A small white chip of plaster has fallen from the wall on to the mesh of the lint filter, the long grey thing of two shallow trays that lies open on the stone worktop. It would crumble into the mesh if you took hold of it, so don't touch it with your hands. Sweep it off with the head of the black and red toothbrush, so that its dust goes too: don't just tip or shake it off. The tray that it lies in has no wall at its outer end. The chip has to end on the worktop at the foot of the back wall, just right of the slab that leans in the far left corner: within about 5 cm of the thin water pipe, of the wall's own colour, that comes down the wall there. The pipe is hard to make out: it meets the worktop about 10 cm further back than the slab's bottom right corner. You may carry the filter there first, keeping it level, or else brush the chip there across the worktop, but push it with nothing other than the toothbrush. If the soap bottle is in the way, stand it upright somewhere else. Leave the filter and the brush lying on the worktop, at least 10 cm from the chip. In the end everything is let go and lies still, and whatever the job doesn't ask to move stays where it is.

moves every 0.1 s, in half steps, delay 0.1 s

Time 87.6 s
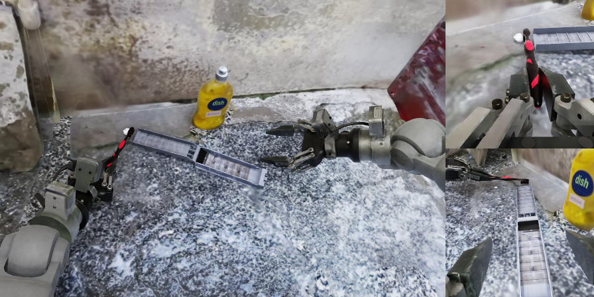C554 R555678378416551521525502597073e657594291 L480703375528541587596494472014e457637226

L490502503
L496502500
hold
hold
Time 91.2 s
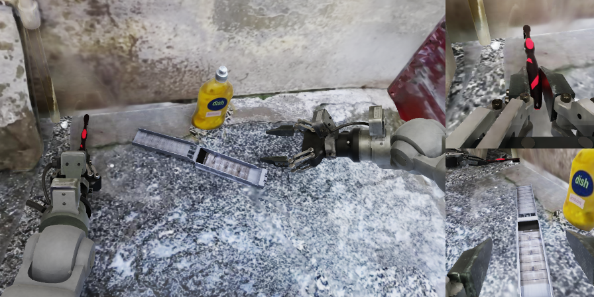C554 R555678378416551521525502597073e657594291 L464698375493544590600501508014e462641220

L548494500498512500490
L544502503500510500490
L552516502498514500490
L554528502498512500490
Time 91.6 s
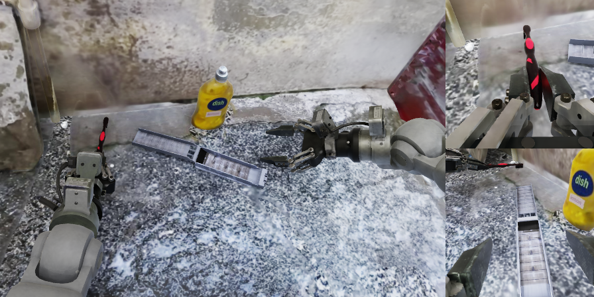C554 R555678378416551521525502597073e657594291 L474698375501545589600501499014e462640220

L538534503
L526538500
L514534499
L502528500
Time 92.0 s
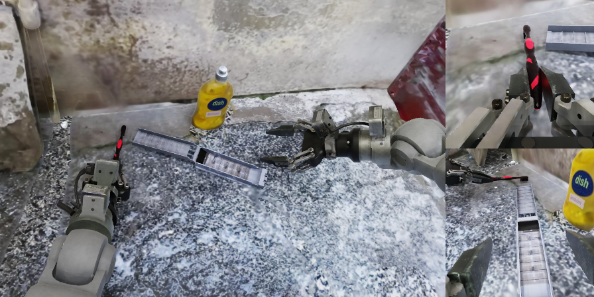C554 R555678378416551521525502597073e657594291 L481704375504545589600501495014e464642222

L502532498
L502524496498500500528
L502514496498500500528
L502504498500500500523
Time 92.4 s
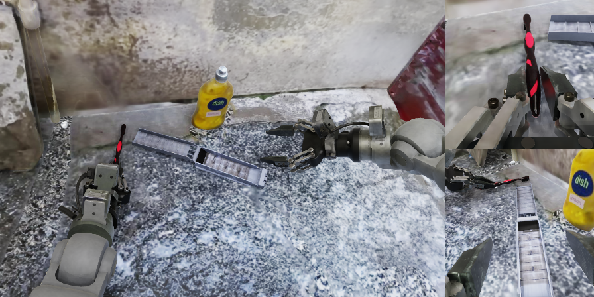C554 R555678378416551521525502597073e657594291 L481708375504545589600501495025e466642224

L504502500500500500507
L504502500
hold
hold
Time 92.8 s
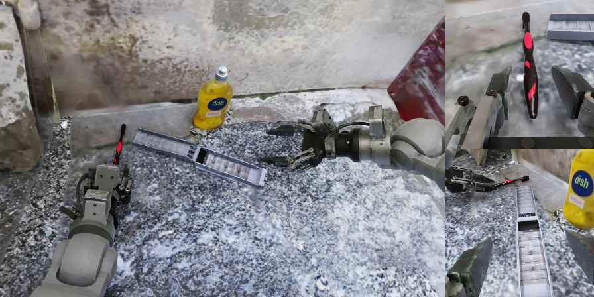C554 R555678378416551521525502597073e657594291 L481708375504545589600500495040e466642223

hold
L501466490500498500500
L501434480500494500500
L504406476504488500510
L508402473506482498510
